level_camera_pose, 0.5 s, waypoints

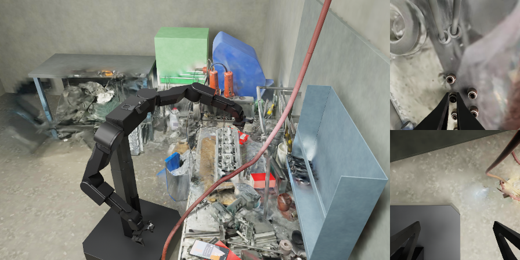R -287 1542 1098, 41 90 -16, -36 0 -93, 99. L 336 1193 1748, 28 96 5, -45 18 -87, 10. Base. Camera 1214, 0 56 83, 100 0 0
R428885524541590484464500407099 L584798687528596505455518413010 B500500500

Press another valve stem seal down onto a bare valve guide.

R428885525 L583794687526597506454517413005
